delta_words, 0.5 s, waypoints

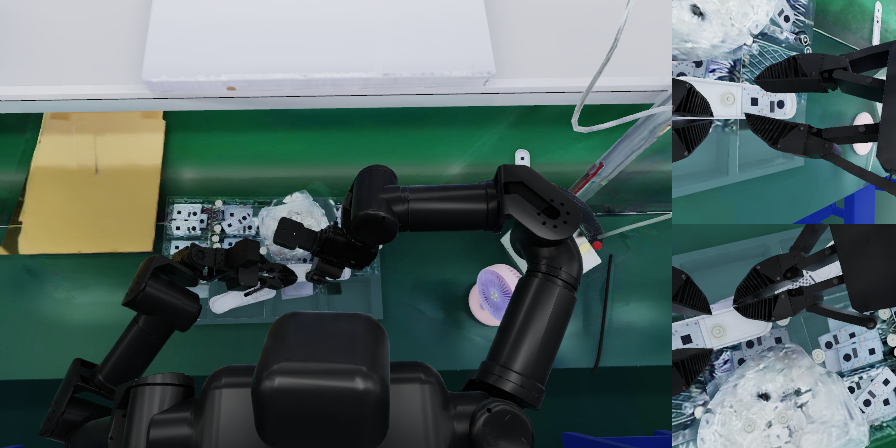R -41 1049 305, -30 95 7, 26 1 97, 28. L -96 1079 289, 77 64 2, 2 0 -100, 1. Camera 1161, 1 93 36, 100 -1 0

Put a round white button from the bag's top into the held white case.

R right 119 up 49 near 18 tipaway 1 cw 9 tipleft 3 open 1 L right 2 up 13 away 6 close 1
